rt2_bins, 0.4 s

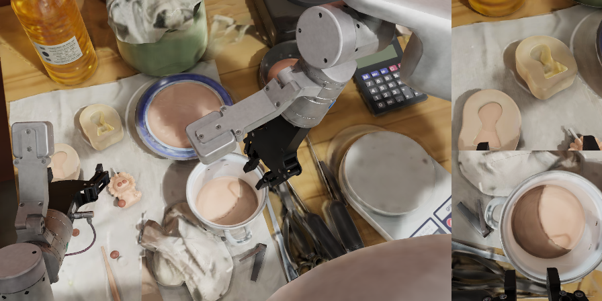R 356 -57 176, -10 33 -94, 95 30 0, 23. L 455 204 96, 78 -14 -61, -17 -98 1, 71. Camera 102 55 810, 42 -11 -90, -25 -97 0

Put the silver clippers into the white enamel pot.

0 106 132 118 112 119 165 176 128 128 128 128 128 128 0
